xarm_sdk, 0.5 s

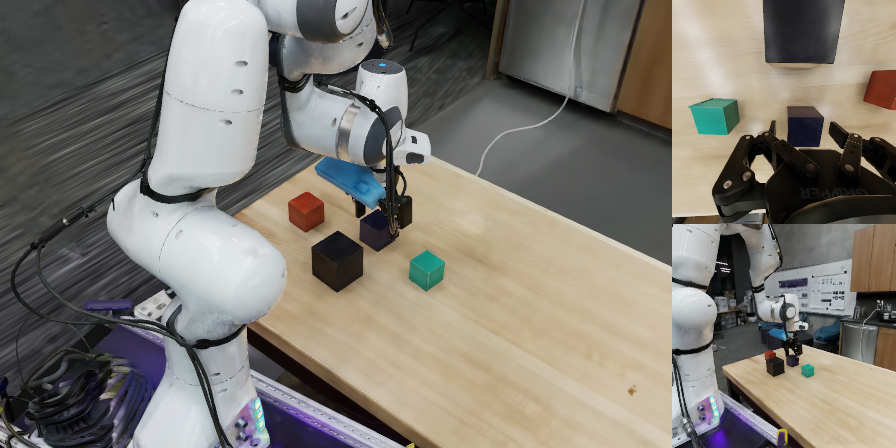R 478 -16 36, 1 0 -100, 29 96 0, 86. Camera -515 -486 969, 67 37 -64, 49 -87 0
arm.set_servo_cartesian([478.4, -15.7, 36.0, 179.9, 0.5, 163.0])
arm.set_gripper_position(820)

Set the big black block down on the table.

arm.set_servo_cartesian([359.5, 4.0, 92.0, 180.2, -0.1, 163.0])
arm.set_gripper_position(850)
